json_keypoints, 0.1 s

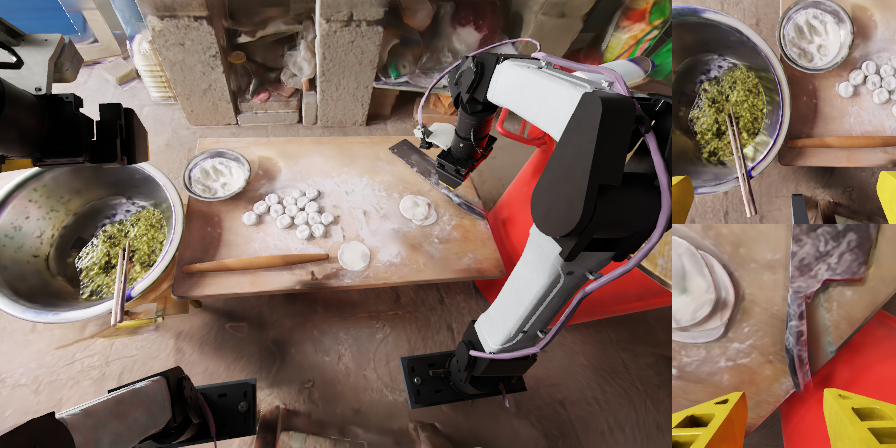R 368 -311 107, 1 -24 -97, 62 -76 20, 39. L 273 272 314, 44 -1 -90, 1 -100 1, 94. Camera -10 39 601, 49 -13 -86, -13 -99 7
{"right": {"points": [366.4, -282.3, 223.2, 349.7, -289.0, 100.9, 386.0, -333.9, 112.6]}, "left": {"points": [219.8, 273.2, 421.4, 273.2, 214.7, 314.6, 272.5, 329.1, 312.9]}}

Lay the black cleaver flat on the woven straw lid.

{"right": {"points": [377.2, -284.5, 198.7, 354.9, -297.0, 77.9, 393.8, -339.2, 89.2]}}
